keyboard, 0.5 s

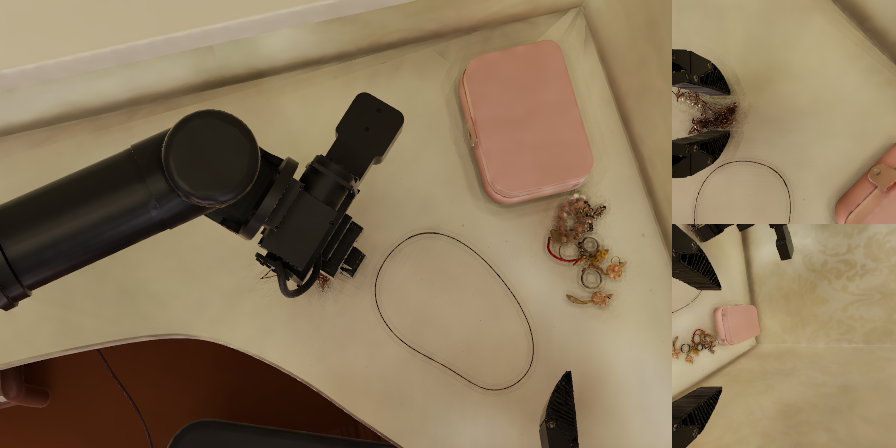R 252 879 65, -1 28 96, 100 1 0, 105. L -15 1050 200, 5 100 8, 85 0 -52, 42. Camera 1076, 0 98 21, 100 0 0

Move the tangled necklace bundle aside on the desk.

L> f6 s2 x7
